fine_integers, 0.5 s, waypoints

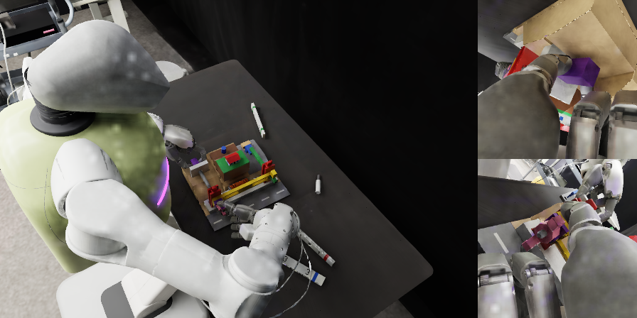R 284 -123 70, -68 73 -11, -14 2 99, 56, tips -48 -59 203, -44 -125 202, -20 -74 103, 1 -77 96, 20 -84 87. L 291 80 70, 16 -48 -86, 99 10 12, 19, tips -43 79 197, -42 108 198, -20 74 102, 0 76 96, 18 82 86. Camera 68 -598 1023, 30 52 -80, 86 -50 0
28434,-12323,7034,8454,-18843,-17502,5623,-4799,-5928,20332,-4413,-12498,20185,-1973,-7427,10294,90,-7708,9629,2016,-8400,8662,29149,8006,7046,18149,19402,-3478,1921,-4306,7897,19697,-4180,10796,19783,-1963,7379,10167,17,7578,9629,1763,8187,8622

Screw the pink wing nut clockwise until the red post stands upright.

28459,-12215,6877,11955,-20963,-16847,6421,-4907,-5657,20355,-4529,-12791,20211,-1975,-7429,10291,89,-7709,9629,2016,-8400,8661,29149,8010,7040,18135,19418,-3487,0,-4350,7809,19745,-4165,10756,19766,-1961,7375,10171,18,7578,9629,1761,8190,8620
